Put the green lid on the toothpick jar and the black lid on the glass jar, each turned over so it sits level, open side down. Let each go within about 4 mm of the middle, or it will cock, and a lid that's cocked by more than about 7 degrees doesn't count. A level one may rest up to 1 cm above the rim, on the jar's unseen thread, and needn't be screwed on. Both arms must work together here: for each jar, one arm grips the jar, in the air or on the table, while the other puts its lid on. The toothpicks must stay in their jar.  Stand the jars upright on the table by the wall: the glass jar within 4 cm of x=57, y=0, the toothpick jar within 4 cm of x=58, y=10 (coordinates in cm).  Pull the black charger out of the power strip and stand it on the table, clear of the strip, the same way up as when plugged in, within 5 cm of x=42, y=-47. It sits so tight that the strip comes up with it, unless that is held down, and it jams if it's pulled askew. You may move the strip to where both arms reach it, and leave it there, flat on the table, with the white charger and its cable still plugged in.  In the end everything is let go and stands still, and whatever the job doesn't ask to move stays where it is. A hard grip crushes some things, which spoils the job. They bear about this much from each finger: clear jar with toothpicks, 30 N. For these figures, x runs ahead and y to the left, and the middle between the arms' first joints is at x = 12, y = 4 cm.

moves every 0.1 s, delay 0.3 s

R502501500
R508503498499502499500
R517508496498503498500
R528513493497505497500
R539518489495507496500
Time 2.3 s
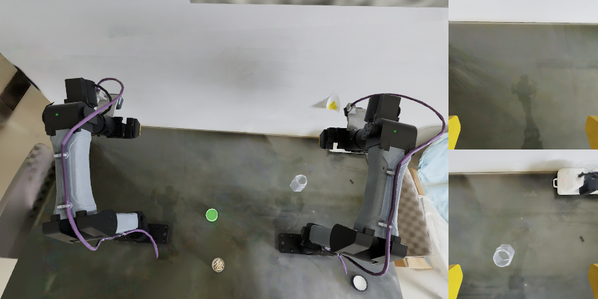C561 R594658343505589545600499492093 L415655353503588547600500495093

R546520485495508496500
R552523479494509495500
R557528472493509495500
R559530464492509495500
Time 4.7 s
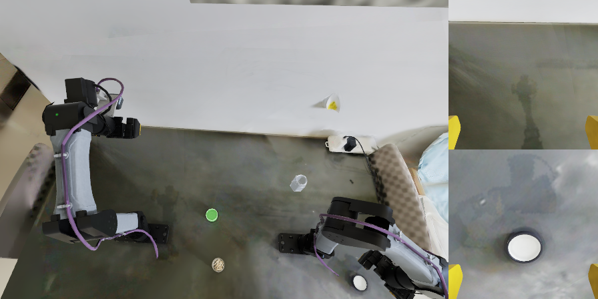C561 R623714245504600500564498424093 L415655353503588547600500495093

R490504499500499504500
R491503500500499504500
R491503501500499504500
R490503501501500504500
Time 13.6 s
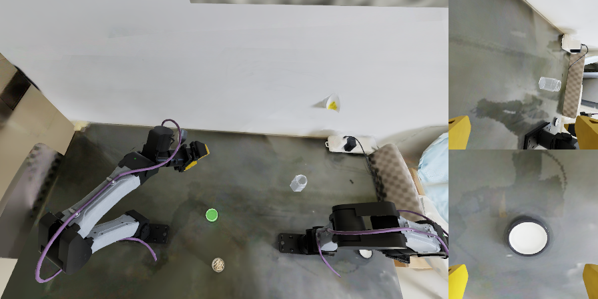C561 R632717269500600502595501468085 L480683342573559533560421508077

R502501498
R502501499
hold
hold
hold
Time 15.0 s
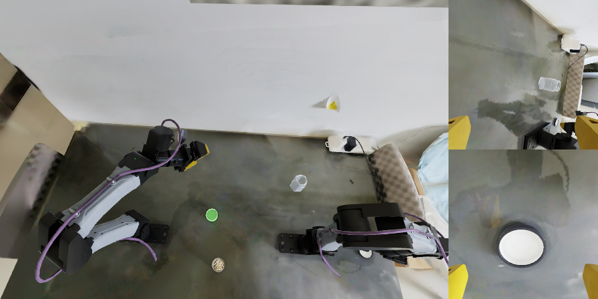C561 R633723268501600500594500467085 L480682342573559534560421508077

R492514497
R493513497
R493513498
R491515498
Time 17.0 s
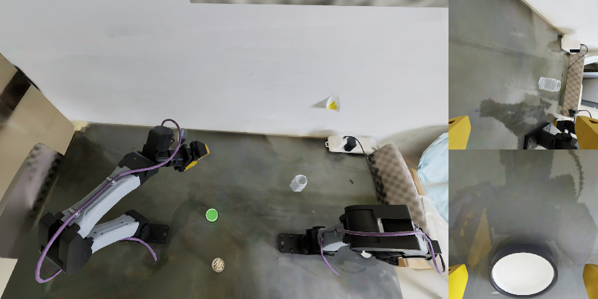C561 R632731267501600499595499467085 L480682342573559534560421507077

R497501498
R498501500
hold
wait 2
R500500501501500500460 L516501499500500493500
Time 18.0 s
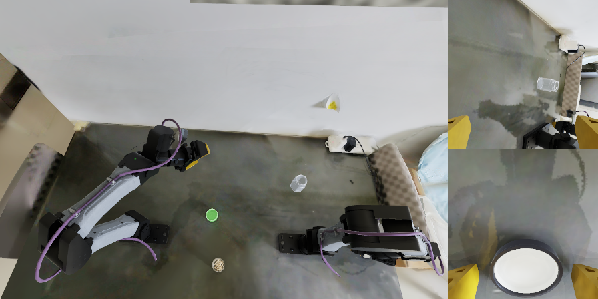C561 R632732266500600499595500467049 L484681342577554534556417504077

R500500501501500500492 L531511501496497484500
R499485504 L532511503496495483500
R498470507502498500490 L533506506498494481500
R498468508 L529508504498495484500
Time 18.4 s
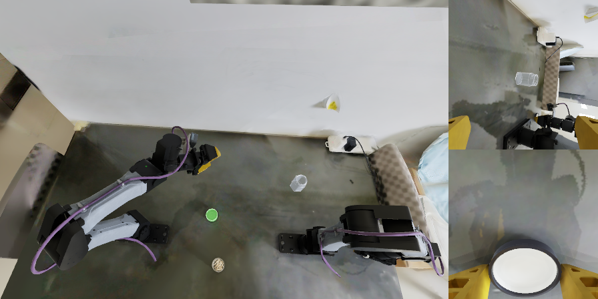C561 R632732266500600499595500467048 L495683338586542529543410505077

R497462518505495498490 L530508503498494482500
R491463529508492498490 L532504505499493479500
R488469530508491500490 L527504503499494482500
R486469535510490500490 L527504504498494481500
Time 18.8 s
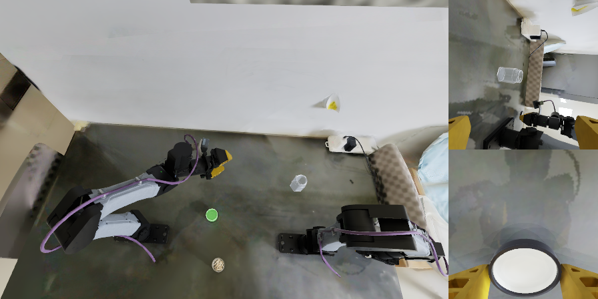C561 R632726266501600500595499468048 L505685337591529530528404507077

R485470538511489499490 L527499504499493479500
R486472536511489499490 L525501503499494481500
R484470538512489499490 L526501502498494480500
R481469539514488500490 L528494504499493477500
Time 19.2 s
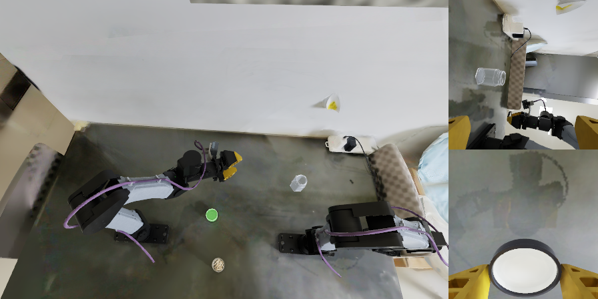C561 R629720275501600506598500478048 L516687336594514530512401508077

R482471536513489499490 L526492504499494479500
R479470536514488500490 L515490505500494484500
R476470537515487500490 L502486506500494488500
R477472534514488501490 L498490507499495492500
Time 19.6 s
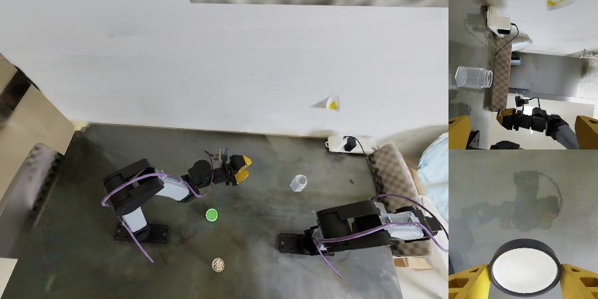C561 R625715285501599516600500490048 L527691334595502530499401511077

R474470535516487501490 L498499505498496496500
R471469535517486502490 L499504504497496498500
R473471532516487501490 L499507505497496499500
R469471532517486502490 L499508503497497500500
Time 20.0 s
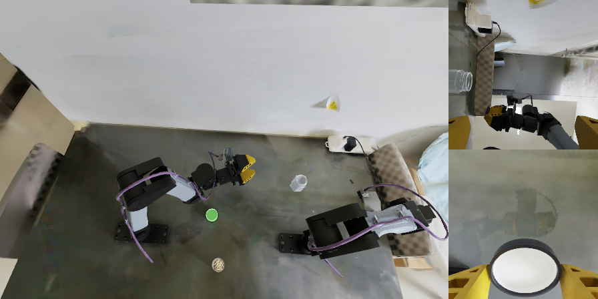C561 R619710294498596527600501502048 L528686335595492532489401508077

R466470532518485503490 L500507502
R470473527516487503490 L500503500
R466473527518486505490
R462472528519485506490 L500502499
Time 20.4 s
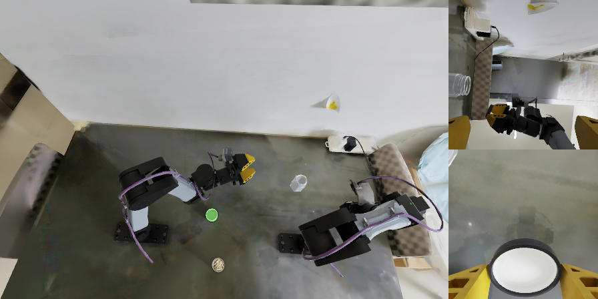C561 R612705303493592538599501516048 L528687336593492535488401510077

R467475524516487505490 L500502499
R463475523517486506490 L500502499
R459476523519485508490
R464479519516488508490 L500502499
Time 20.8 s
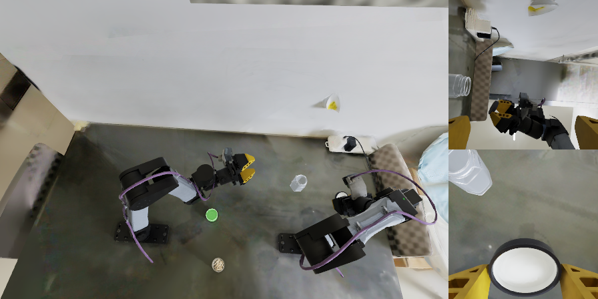C561 R604700311484586549595500530048 L528687336593492535487401510077

R459480518516487510490
R455481519517486512490
R460484515514488510490
R460482516516488511490
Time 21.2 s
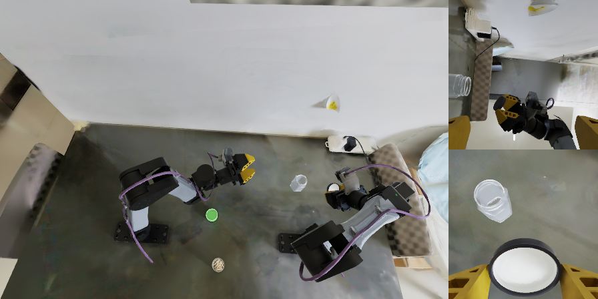C561 R597696316475578557591499541048 L528687336593492535487401510077

R459481518517487512490
R464483516515489510490
R463482518516490511490
R462481520518490512490
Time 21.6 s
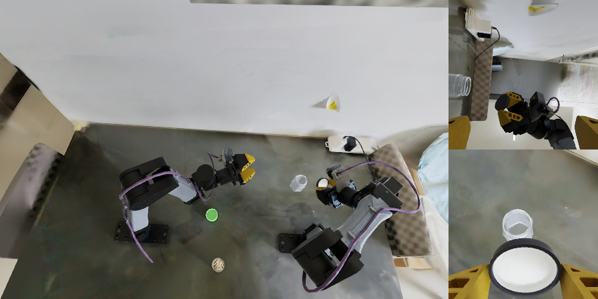C561 R585694321460569560584501555048 L528687336593492535487401510077

R465482518516491511490
R464481518516491513490
R462480521517491513490
R464481518515491513490
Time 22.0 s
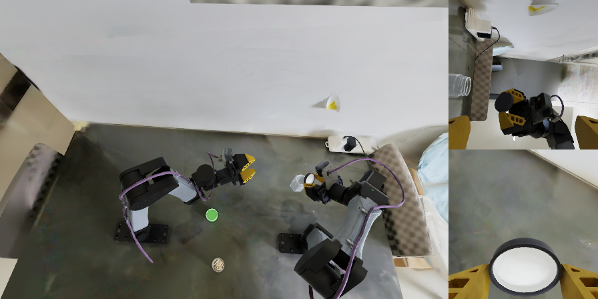C561 R574693325446558561576502565048 L528687336593492535487401510077

R464479520515492513490
R463477523515492514490
R464478520514492512490
R465476522514493512490
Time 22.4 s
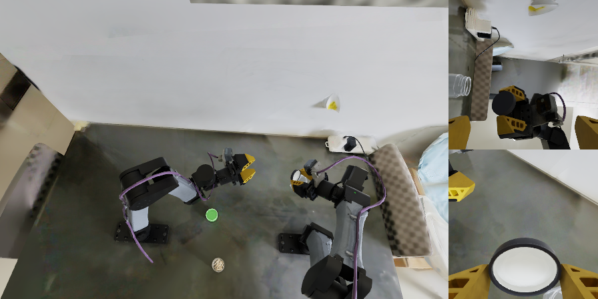C561 R563693329436547561570503571048 L528687336593492535487401510077

R467473524515495511490
R467475523514495510490
R479477520512499507490
R485478519511500506490
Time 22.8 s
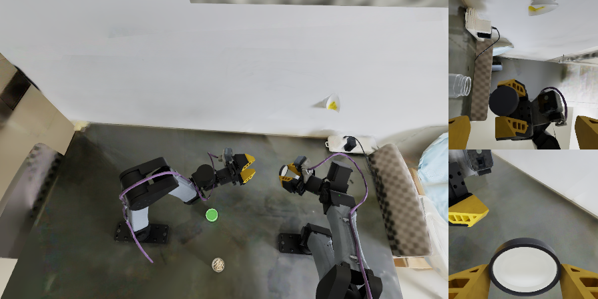C561 R551692333425535556562505579048 L528687336593492535487401510077

R486480517511500505490
R484482514511499505490
R485483513510499505490
R488483511510500504490
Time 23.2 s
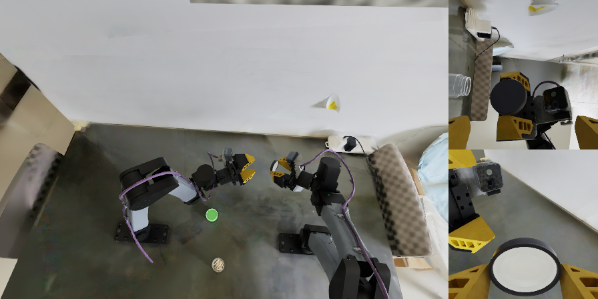C561 R545691338421529555559505581048 L528687336593492535487401510077

R489482511510500504490
R489482509509500503490
R489484509509500503490
R489484508508500503490
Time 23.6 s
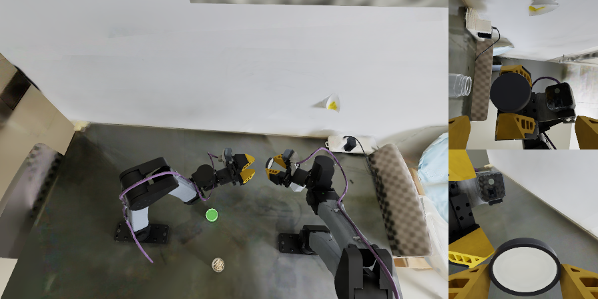C561 R541691340420525554557505582048 L528688336593492535488401511077

R492485507508500503490
R495485505507500502490
R497486504507501502490
R497486503507501502490
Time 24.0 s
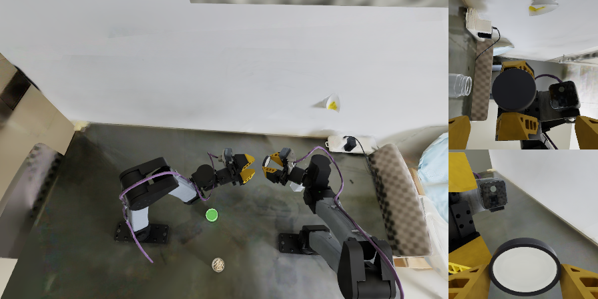C561 R538690341418522553555505583048 L528688336593492535488401510077

R497487503506501502490
R497487503506500501490
R498488503505500501490
R499490502504500501490
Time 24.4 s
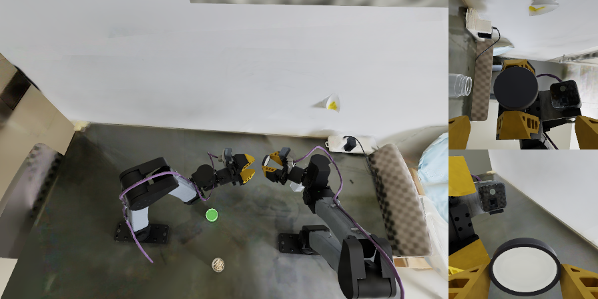C561 R538690342418521554556504583048 L528688336593492535488401510077

R499492502504500501490
R499494501
R500496501
hold
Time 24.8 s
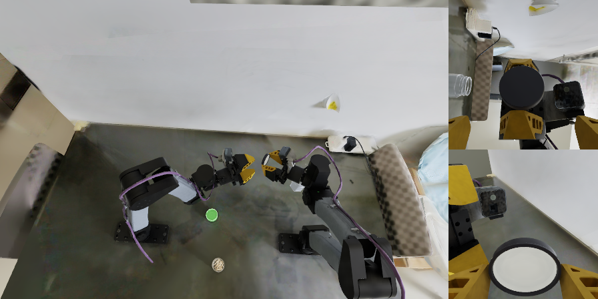C561 R538688342418519554556502583048 L528688336593492535488401510077

hold
hold
L507499504
L515497508
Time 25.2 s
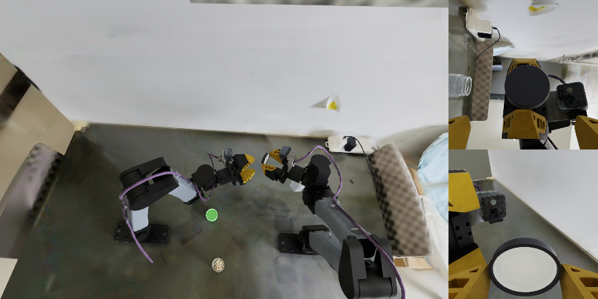C561 R538687342418517555556500583048 L528688336593492535488401511077

L515496508
L518491510
L517490510
L519492511
L515493509
L513494507500499500500
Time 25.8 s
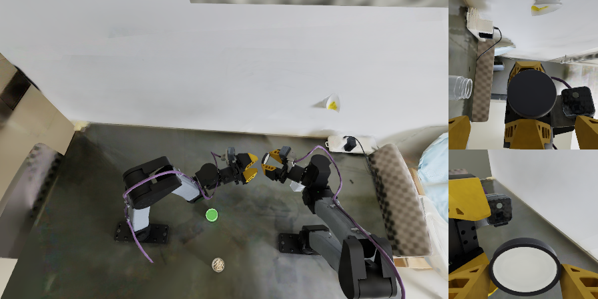C561 R538687342418517555556500583048 L532688338593493535488401511077

L511494507
L513493508
L513493510
L512493510
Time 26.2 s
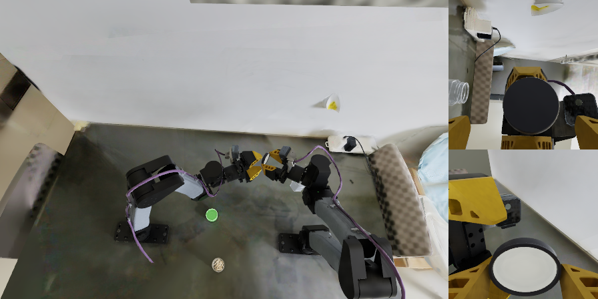C561 R538687342418517555556500583048 L535687339594493534489401511077

L511493509
L509493508
L507493507
L505493506
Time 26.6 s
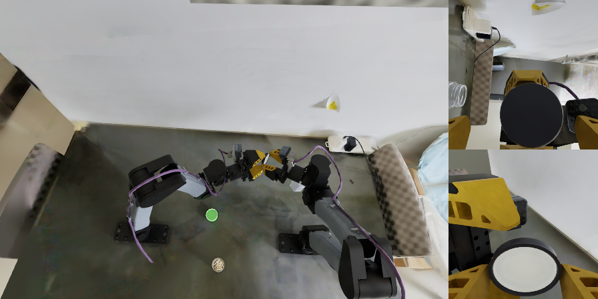C561 R538687342418517555556500583048 L537687340594493534489401511077

L504493506
L504492506
L504493506
L504494505
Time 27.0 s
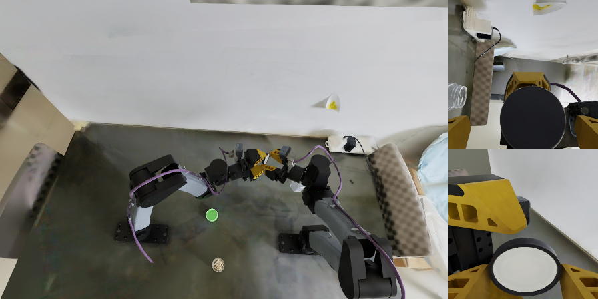C561 R538687342418517555556500583048 L538687340594494534489401511077

L502497503
hold
hold
hold
